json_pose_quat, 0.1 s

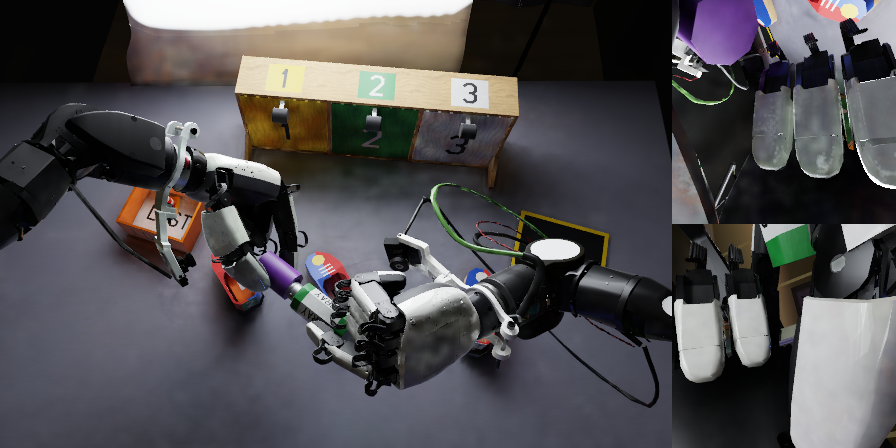R 303 58 176, -17 71 -68, 54 -51 -67, 31, tips 40 99 68, 43 43 73, 22 73 5, 37 71 -9, 48 71 -25. L 359 122 166, -63 -78 8, 56 -52 -65, 30, tips 45 -99 70, 44 -42 73, 22 -72 11, 34 -72 -3, 47 -70 -18. Camera 173 51 726, 40 1 -92, 2 -100 0
{"right": {"position": [0.303, 0.058, 0.176], "rotation": [0.398, -0.868, -0.297, -0.037], "gripper": 0.031, "thumb": [0.040, 0.099, 0.068], "index": [0.043, 0.043, 0.073], "middle": [0.022, 0.073, 0.005], "ring": [0.037, 0.071, -0.009], "little": [0.048, 0.071, -0.025]}, "left": {"position": [0.359, 0.122, 0.166], "rotation": [0.068, 0.475, 0.487, -0.730], "gripper": 0.030, "thumb": [0.045, -0.099, 0.070], "index": [0.044, -0.042, 0.073], "middle": [0.022, -0.072, 0.011], "ring": [0.034, -0.072, -0.003], "little": [0.047, -0.070, -0.018]}}

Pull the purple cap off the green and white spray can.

{"right": {"position": [0.307, 0.057, 0.171], "rotation": [0.397, -0.868, -0.296, -0.038], "gripper": 0.010}, "left": {"position": [0.359, 0.122, 0.167], "rotation": [0.070, 0.473, 0.486, -0.731], "gripper": 0.010}}
